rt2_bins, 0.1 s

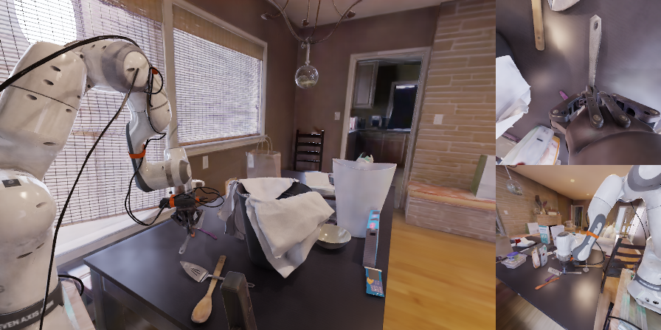R 499 203 57, 12 -11 -99, -67 72 -16, 12. Camera 14 -598 537, 70 69 -21, 70 -71 2

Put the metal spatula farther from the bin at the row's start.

0 118 132 129 128 129 113 254
